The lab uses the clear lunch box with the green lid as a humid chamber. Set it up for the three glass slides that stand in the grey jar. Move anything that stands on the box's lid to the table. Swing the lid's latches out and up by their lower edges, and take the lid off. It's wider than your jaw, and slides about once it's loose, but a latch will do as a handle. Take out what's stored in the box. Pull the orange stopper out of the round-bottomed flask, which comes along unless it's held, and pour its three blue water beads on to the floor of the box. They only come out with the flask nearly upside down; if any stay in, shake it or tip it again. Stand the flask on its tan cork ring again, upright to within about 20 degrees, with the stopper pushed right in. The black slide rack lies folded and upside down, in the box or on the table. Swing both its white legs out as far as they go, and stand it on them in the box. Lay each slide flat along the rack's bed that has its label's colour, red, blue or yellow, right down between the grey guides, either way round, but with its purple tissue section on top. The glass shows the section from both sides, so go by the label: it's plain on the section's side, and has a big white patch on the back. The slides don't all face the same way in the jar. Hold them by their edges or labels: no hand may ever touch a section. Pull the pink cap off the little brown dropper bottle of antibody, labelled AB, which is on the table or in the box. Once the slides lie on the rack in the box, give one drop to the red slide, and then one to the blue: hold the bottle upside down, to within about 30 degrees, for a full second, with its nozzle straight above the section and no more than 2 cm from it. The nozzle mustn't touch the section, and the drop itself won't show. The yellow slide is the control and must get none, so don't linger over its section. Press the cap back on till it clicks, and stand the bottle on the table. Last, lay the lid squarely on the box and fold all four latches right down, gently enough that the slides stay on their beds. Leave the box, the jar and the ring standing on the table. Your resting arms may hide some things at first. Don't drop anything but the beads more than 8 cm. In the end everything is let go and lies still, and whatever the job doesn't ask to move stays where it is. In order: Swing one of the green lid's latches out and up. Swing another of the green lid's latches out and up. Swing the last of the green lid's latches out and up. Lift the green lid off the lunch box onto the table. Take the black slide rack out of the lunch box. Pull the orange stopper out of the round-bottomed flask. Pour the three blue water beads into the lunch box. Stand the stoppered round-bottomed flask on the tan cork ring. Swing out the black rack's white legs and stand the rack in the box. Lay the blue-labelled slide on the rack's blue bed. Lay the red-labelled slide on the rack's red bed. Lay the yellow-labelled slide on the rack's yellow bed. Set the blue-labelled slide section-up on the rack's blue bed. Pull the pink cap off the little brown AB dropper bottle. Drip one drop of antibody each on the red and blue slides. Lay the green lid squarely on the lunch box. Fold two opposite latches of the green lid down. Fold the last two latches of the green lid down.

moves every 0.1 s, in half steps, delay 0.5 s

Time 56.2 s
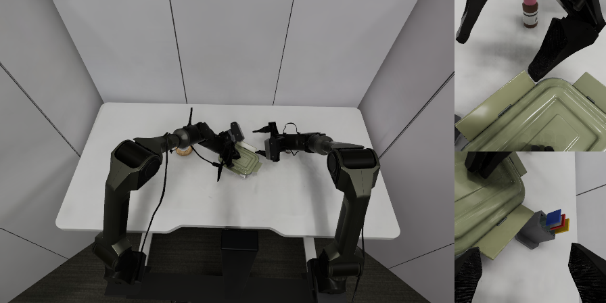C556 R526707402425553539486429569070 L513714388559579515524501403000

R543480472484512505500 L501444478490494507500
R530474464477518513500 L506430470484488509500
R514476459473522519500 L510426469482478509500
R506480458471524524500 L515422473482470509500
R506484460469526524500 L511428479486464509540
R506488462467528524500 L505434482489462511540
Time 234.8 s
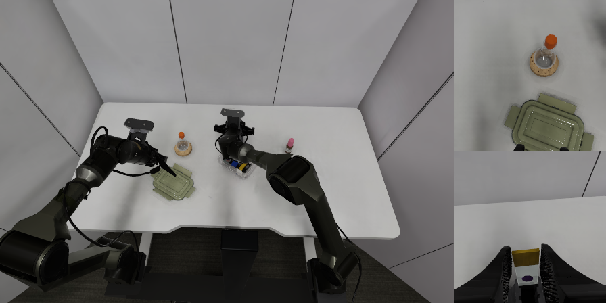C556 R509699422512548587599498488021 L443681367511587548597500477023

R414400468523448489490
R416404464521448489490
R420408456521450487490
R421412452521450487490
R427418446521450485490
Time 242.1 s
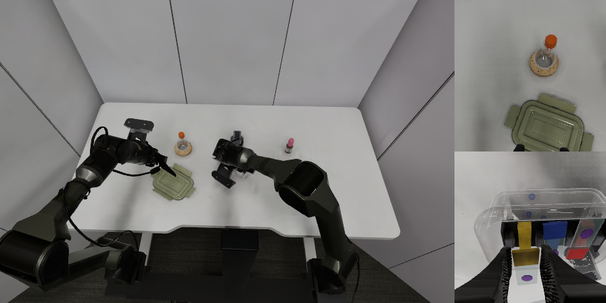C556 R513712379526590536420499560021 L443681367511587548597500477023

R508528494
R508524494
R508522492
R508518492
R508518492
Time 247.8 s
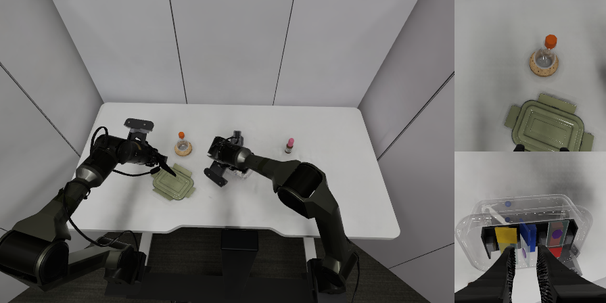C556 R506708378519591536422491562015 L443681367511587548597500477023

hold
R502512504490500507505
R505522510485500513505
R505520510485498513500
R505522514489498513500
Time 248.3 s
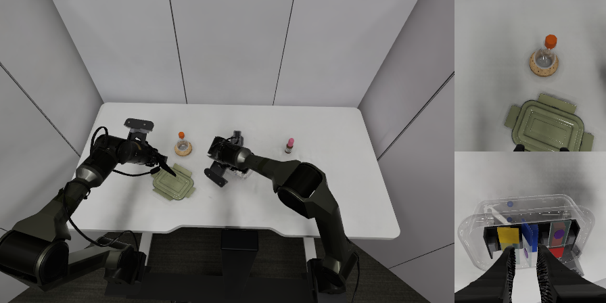C556 R506708378519591536422492562015 L443681367511587548597500477023

R501520516491498512500
R501520514493498510500
R501520512494500506500
R501520512
R501520512
R501518514
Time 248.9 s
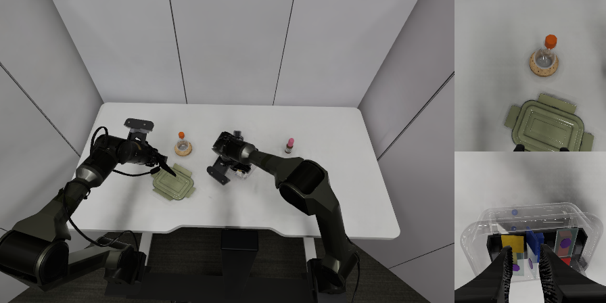C556 R507711378514595527422493563020 L443681367511587548597500477023

R501514512
R501510510
R502508508
R502506508
R502504508
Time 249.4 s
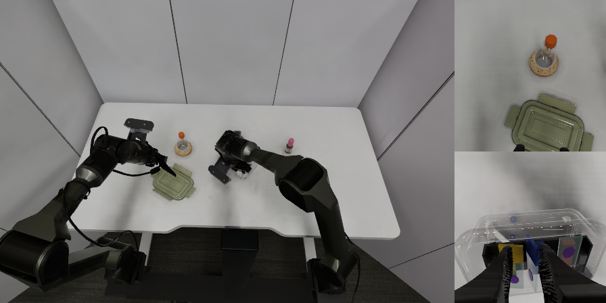C556 R507715378511597524423493563020 L443681367511587548597500477023

R502504508
R502504506
R502504502
hold
hold
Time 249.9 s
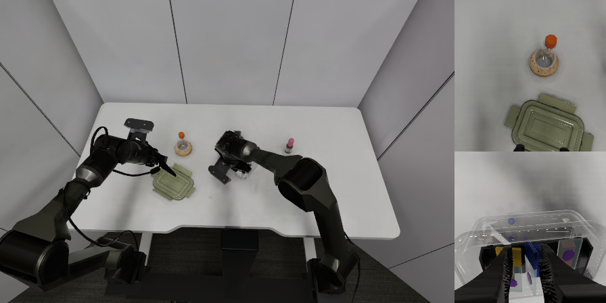C556 R507716379511597524423493563020 L443681367511587548597500477023

hold
hold
hold
hold
hold
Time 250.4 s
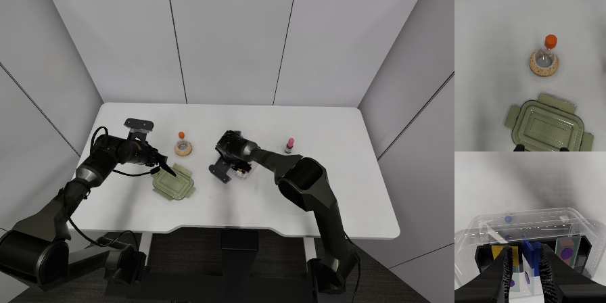C556 R507716380510596524423492563020 L443681367511587548597500477023

hold
R500500500
R500500500500498500480
R500500500500500500480
R500500500500500500493
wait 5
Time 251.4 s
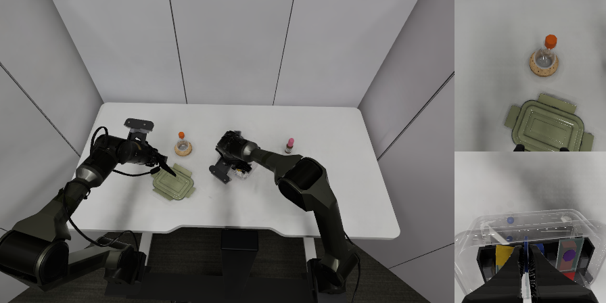C556 R507716380510597524422493563002 L443681367511587548597500477023

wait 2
R500496500
R500490500
R500486500
R498482502
R498476502
R498472502
R498462502
R498454502
R498446500
R500442500
R500456500
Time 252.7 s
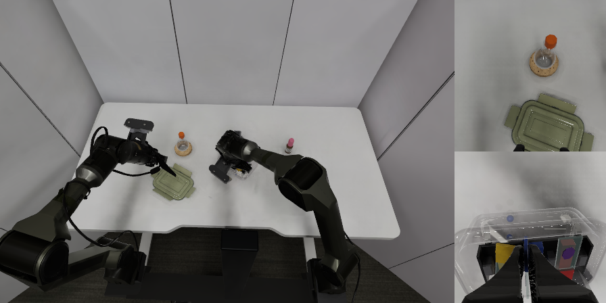C556 R508715380511596524422493563002 L443681367511587548597500477023

R500472498
R498484500
R498488500
R498488500
R498488500
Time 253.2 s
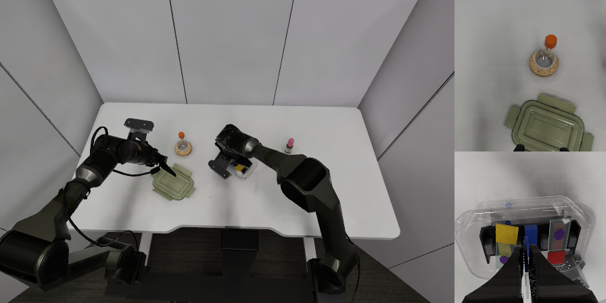C556 R507708380510596524423493563002 L443681367511587548597500477023

R498490500
R498492500
R500496500
hold
hold
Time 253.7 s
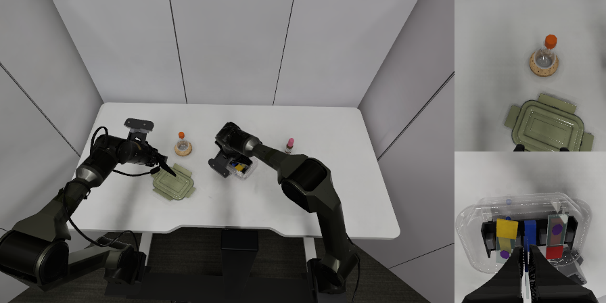C556 R507707380510596524423493563002 L443681367511587548597500477023

hold
hold
R506498504496512508499
R510496505493522516499
R514492509491534522499
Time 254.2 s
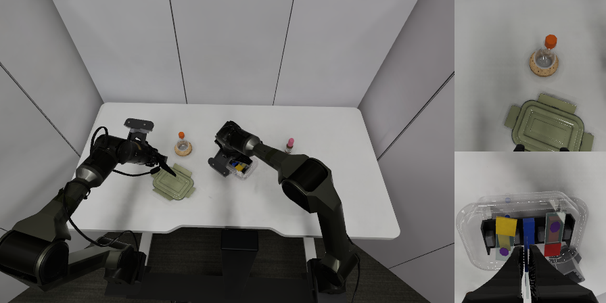C556 R507706380510596524422492563002 L443681367511587548597500477023

R515492513491538524499
R515490513491540526499
R513488513491540526499
R511486513491542528499
R509486516491542528499
R509486516491542528499
R509486518489542529499
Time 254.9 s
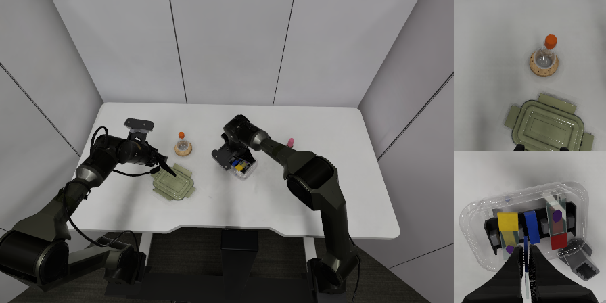C556 R510704381503598518435488575002 L443681367511587548597500477023

R509484518489542529499
R511482519489540529499
R509478522491540528499
R511476523493540528499
R511474525491542528499 L523504515498508502509
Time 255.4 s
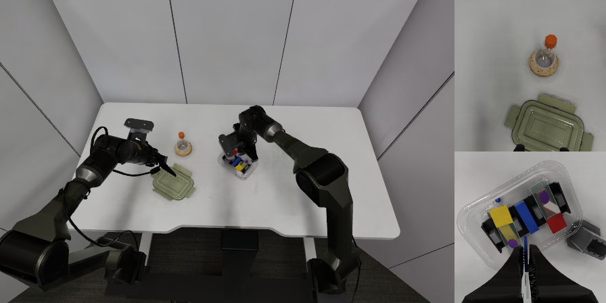C556 R513701384489599513462484591002 L443681367511587548597500477023

R511474525491542528499 L548508532494516506509
R511478521491538524498 L568514541493520510505
R511480519493534522498 L574520542491522512500
R509482520493530520498 L574524538491520512500
R509482520493528520498 L574528532493520512500
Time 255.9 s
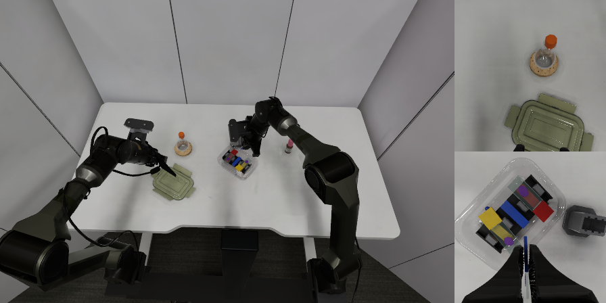C556 R516696388475596511491487599002 L443680367511587548597500477025

R511484517493528520498 L576532528493518512500
R511482519495528520498 L577532526493518514500
R513480519493530520498 L577534520495518514500
R513482519493530520498 L579538516495518514500
R515484517491528520498 L579540512495518512500
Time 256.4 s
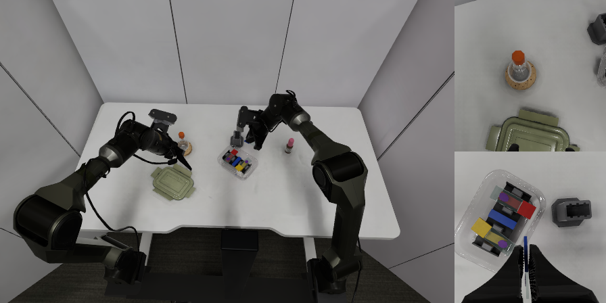C556 R519691392463592512516493599002 L457683375513589543593504463031

R515484517493528520498 L579542508497516512500
R515484517493528520498 L576542504497516512500
R517484517491528518498 L576542500497516512500
R517484519491528520498 L576544496497516514500
R519484519491528520498 L576546492499516514500
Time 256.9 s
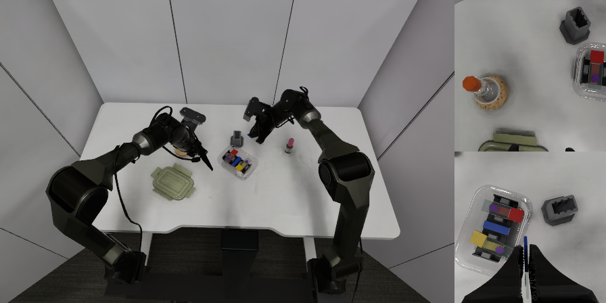C556 R521687395454587516534501594002 L474689380512592538586509451031

R519482519491528520498 L573548488499516514500
R519482519491528520498 L571550484501516512500
R521484519491530520498 L571550482501514512500
R521484517491528520498 L567548483501514512500
R525482521489532525498 L563544481501512510500
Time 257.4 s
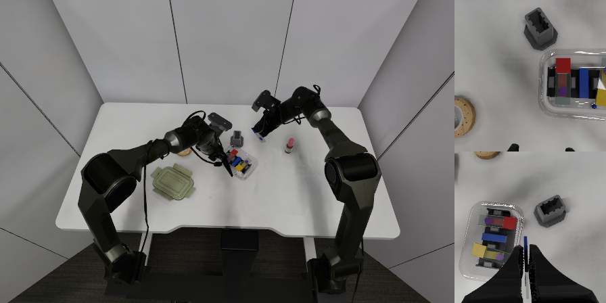C556 R525683399446582520549511587002 L491697380510593534579514440031

R529478525487536527498 L555542479501512510500
R535474526488538531498 L533530484500508508500
R539472526488538531498 L514518491500504506500
R541472526488538531498 L502508498
R541472526488538533498 L498504500
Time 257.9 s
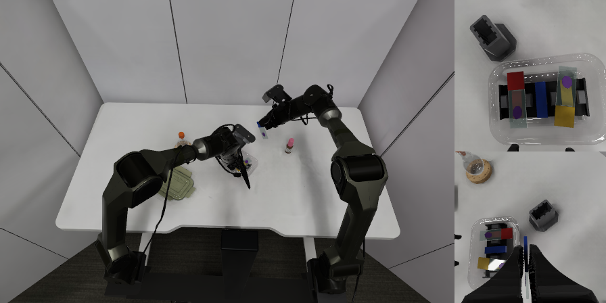C556 R529679402440576526561523576002 L506707377507594533570519431031

R543470526488538533498 L498504500
R545470526488538533498 L498506498
R547468526488538533498 L498504498
R549468526488536535498
R533480518491526524498
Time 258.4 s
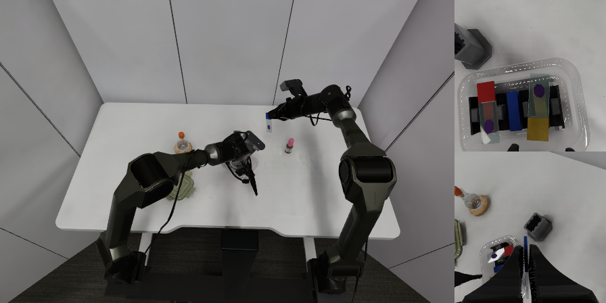C556 R537673406433566535571542557002 L512711375507594533567520428031

R531482514493524522498
R529486513493522520498
R531484514493522520498
R527488513495518514498
R523492511495514512498
